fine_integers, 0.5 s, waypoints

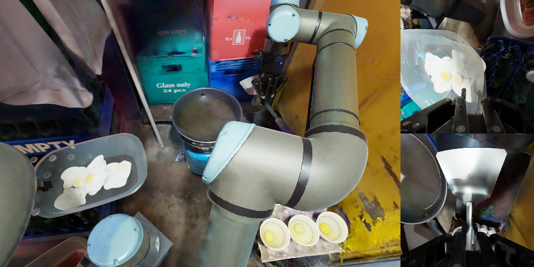R 628 147 412, -28 -23 -93, 84 -53 -12, 14. L -55 531 343, 62 -7 -78, -67 45 -58, 20. Camera 71 3 1005, 42 34 -84, 63 -78 0
62837,14750,41171,26392,14839,-5585,1356,-5550,53059,34253,-13041,21895,-5472,2043

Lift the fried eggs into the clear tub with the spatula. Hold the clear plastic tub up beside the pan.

68707,16515,31393,27297,14507,-3867,0,-13630,58239,33319,-13712,21435,-5136,9
